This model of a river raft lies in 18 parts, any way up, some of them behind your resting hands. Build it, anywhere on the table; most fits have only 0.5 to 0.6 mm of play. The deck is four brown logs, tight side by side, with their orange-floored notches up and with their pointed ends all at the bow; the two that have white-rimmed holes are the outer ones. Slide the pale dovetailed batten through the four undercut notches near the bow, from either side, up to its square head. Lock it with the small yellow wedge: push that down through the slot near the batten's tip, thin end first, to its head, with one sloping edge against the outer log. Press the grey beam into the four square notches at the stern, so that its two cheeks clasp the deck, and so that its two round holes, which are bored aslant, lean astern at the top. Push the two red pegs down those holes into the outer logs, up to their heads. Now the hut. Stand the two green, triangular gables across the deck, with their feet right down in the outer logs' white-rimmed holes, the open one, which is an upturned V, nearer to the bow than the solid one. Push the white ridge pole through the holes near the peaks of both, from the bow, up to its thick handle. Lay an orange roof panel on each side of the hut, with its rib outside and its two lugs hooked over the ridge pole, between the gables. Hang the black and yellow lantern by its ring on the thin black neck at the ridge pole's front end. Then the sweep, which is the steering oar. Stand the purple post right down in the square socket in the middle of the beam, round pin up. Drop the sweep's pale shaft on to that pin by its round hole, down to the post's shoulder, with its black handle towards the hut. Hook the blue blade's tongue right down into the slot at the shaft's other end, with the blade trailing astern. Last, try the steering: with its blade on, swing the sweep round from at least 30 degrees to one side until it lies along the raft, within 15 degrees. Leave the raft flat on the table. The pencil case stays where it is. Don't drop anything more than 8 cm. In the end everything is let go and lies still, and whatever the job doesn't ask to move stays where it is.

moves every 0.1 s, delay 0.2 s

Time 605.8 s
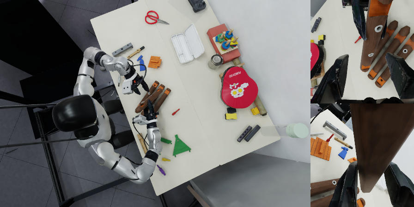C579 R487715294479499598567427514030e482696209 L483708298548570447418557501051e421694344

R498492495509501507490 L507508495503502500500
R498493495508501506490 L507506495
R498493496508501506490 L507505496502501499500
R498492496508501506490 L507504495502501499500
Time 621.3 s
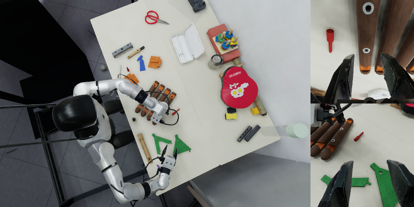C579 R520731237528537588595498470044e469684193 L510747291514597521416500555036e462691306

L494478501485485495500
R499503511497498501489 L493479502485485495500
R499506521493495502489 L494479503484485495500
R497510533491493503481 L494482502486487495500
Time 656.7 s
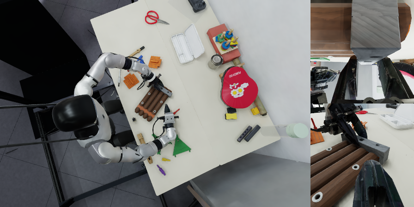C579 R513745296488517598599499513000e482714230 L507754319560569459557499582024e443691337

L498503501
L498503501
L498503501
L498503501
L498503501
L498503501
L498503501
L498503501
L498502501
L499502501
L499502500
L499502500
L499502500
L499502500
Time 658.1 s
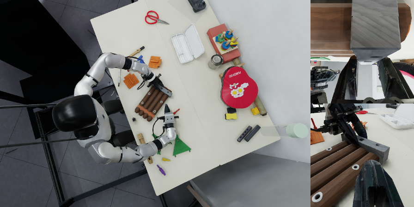C579 R513745296488517598599499513000e482714230 L507754319560569459557499582024e443691337

L499502500
L499502500
L499502500
L499501500
L500500500
L500500500500500500515
L500500500500500500515
L502498500500500499511
L503497501
L503497501
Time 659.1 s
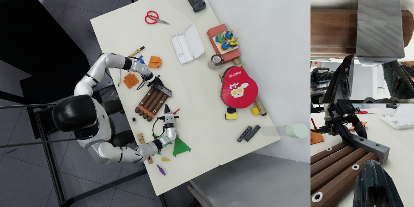C579 R513745296488517598599499513000e482714230 L506755319558570458558501582037e443691337

L503497501
L502497501
L500492502
L498488502
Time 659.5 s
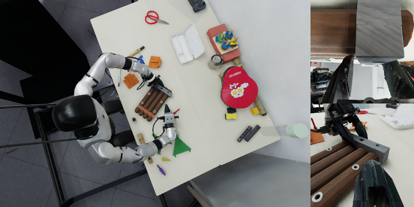C579 R513745296488517598599499513000e482714230 L507755319559570459557500582037e442691337

L496481502
L495476501
L494475502
L492476501
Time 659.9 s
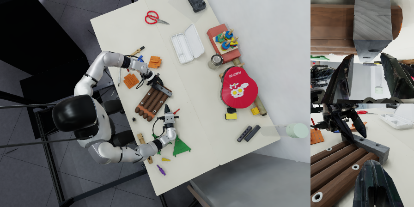C579 R513745296488517598599499513000e482714230 L505750322559570461556500583037e440688338

L495484498
L498492497
L501497495499503499500
L502496496500502498500
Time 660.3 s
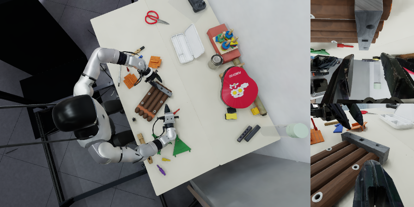C579 R513745296488517598599499513000e482714230 L503745323559570460555500583037e437683339

L502496497
L502496497
L502496498
L502496499
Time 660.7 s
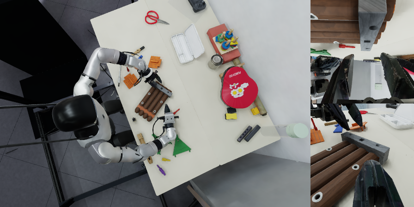C579 R513745296488517598599499513000e482714230 L503745322559570460556500583037e437683339

L502497499
L501498499
hold
hold
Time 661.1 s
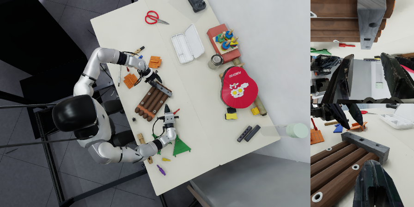C579 R513745296488517598599499513000e482714230 L503745322559570460557500582037e437683339

hold
hold
R501497488498504500500 L499500497496495504512
R502495477496508500500 L497500494492489509512
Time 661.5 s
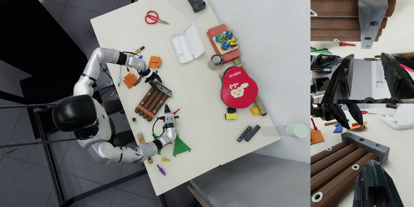C579 R513745296488517598599499513000e482712227 L503745322559569459557500582037e437683339

R499494467495508501500 L496501492490486511507
R493495469496506502500 L495502491491487511500
R496493466497506502500 L495502491492488510500
R498492464497506501500 L494501490492489509500
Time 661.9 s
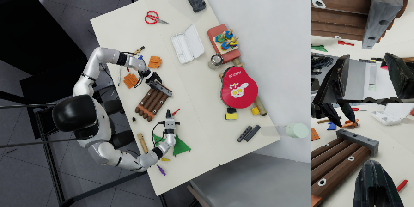C579 R516742285499522598600498502000e482707216 L502744320558572461546510588048e437682339

R498492463497506501500 L494501488492489509500
R500491462497506501500 L494501488492489509500
R499493474499504501500 L496501491494492507500
R501492474500504501500 L495501490493492507500
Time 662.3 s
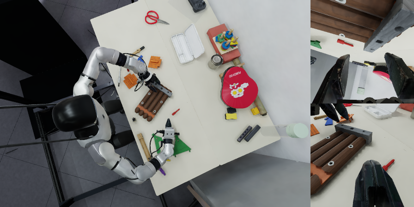C579 R517740271506527596600498494000e479700206 L501744317556574463533521592048e437681339

R501491469499505501500 L495501489493491507500
R504489460498507500500 L494501485492490509500
R502491473499505500500 L495500489494493507500
R502491474499505500500 L494500488494493507500
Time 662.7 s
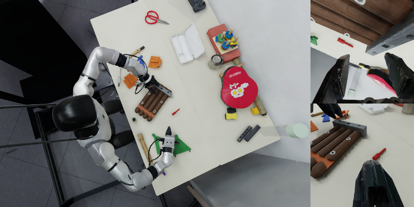C579 R517737260512530595599499488000e476696200 L499745314554576464521529593048e437680339

R503490468499507500500 L494501487493492507500
R504489459497509500500 L493501484492490508500
R503492472499506500500 L495500488494492506500
R503492472498507500500e487491490 L492501485493491508500
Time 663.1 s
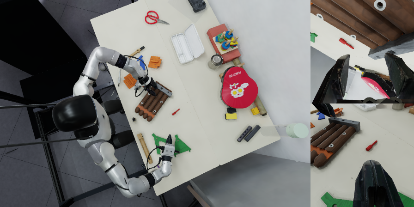C579 R518734249518533593598499481000e472691195 L498744311552578465510536593048e437680339

R504492466496510501500 L491501482491488510500
R505490470496509500500 L492500483491490509500
R504492486499505499500 L492499481491489509500
R501499496 L490501478490487511500
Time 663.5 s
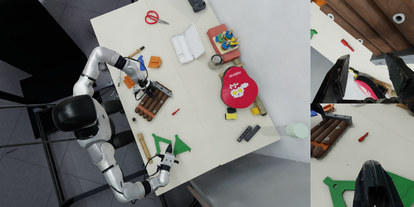C579 R520732238527537589596498472000e468688192 L495744306549580465495543590048e437680339

R500500496 L488500472488485513500
R500499497 L486501471487484514500
R501500496 L486501471488484514500
R501500495 L485502470488483514500
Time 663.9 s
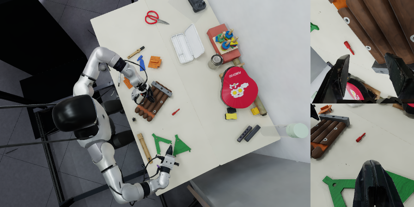C579 R519731239527536589596499472000e467686192 L493744299545582465475550583048e438681338

R501499497 L485502470488483514500e505511499
R501499498 L485502470488483514500e506512499
L486500470488484514500
L487499470488484513500
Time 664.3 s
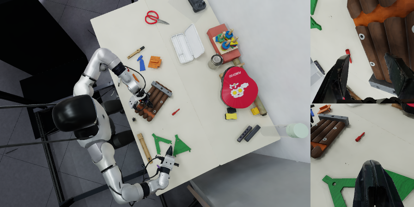C579 R520731238528537589596498471000e467686192 L488745290540584463451554569048e440683338

L486500471488484514500
L485501471488484514500
L485501472488484514500
L485502472488483514500
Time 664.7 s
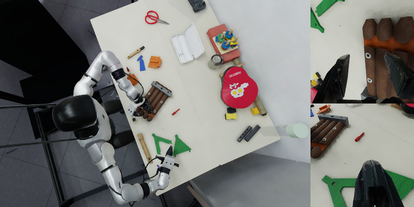C579 R520731238528537589596498471000e467686192 L485744280536584459432553551048e444686336

L487502473489483514500
L487502474489484514500
L488501476489484513500
L488501476489484513500
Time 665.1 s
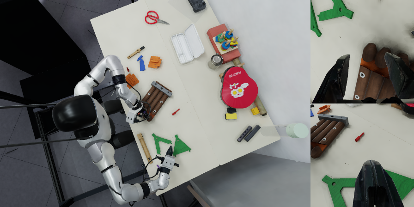C579 R520731238528537589596498471000e467686192 L481745271531584455416546529048e448691332

L488501476489484513500
L489502477489484513500
L491502479489483513500
L492502480489483513500e501535482
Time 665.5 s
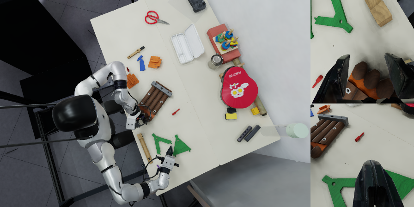C579 R520731238528537589596498471000e467686192 L477745262528582450407535507048e451699327

L493502482490483513500e498534482
L494501484490484512500
L496500490493490508500
L496501491493491507500
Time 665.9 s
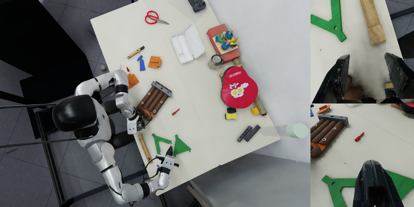C579 R520731238528537589596498471000e467686192 L475746256526580446404520483048e451710321

L495501488493492507500
L493503488493491509500
L495500492495495506500e500502497
L495502493496496504500e500498501
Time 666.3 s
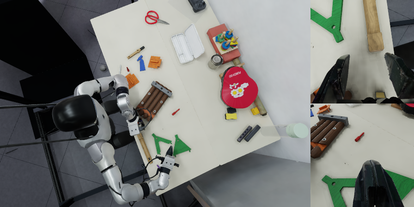C579 R520731238528537589596498471000e467686192 L475747253526579444405511470048e450715318

L494504491495496505500
L491507488494495507500
L492505489494496506500
L494502491495498504500
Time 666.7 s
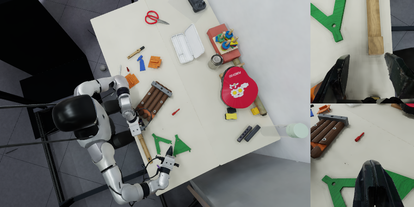C579 R520731238528537589596498471000e467686192 L475749252527578444407505463048e450716318

L496499493497500502500
L495498493497501501500e501498500
L494498494498502501500
L493498494498502501500
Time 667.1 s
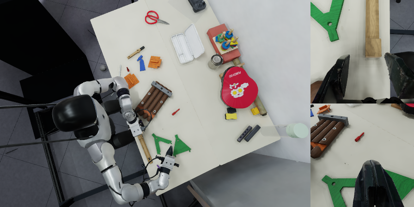C579 R520731238528537589596498471000e467686192 L475749251527577443408502460048e449718317

L493500495
L494500496
L496500497
L497500498
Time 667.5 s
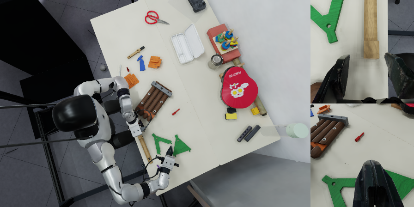C579 R520731238528537589596498471000e467686192 L475749250526577442408501460048e449717317

hold
hold
hold
hold
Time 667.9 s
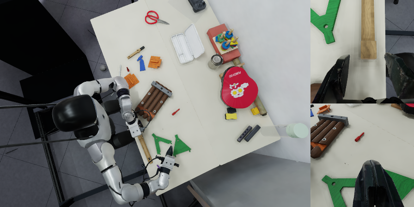C579 R520731238528537589596498471000e467686192 L474749250526577441408501461048e449718317

L500499499497500499500
L499499498494500498500
L500498498495500498500
L503499500498499498500
L503499501
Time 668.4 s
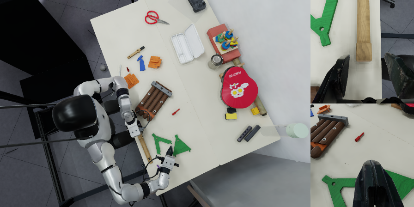C579 R520731238528537589596498471000e467686192 L473749249526574437408499461048e448718318

L502500501
L502500501
L502500501
L502500501
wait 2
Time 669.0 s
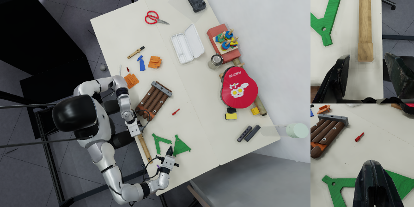C579 R520731238528537589596498471000e467686192 L473749249526573437408500461048e447718318

hold
hold
L503510496500500500496
L505520491499500500500
L506525489
